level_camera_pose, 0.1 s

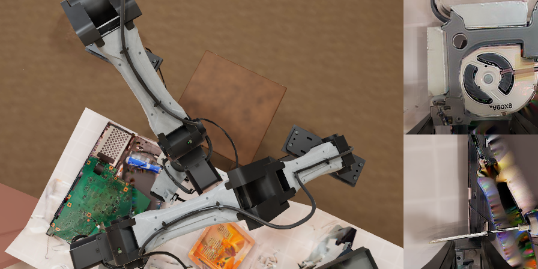R -57 766 38, -14 96 -23, -89 -2 45, 23. L -173 766 -150, -15 94 -31, -89 0 45, 59. Camera 791, 0 99 17, 100 0 0
R486692260486596477411498545023 L457692213485594469411500545059

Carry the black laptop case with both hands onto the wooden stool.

R486691260486596477411498545000 L458691212485594469411501546018
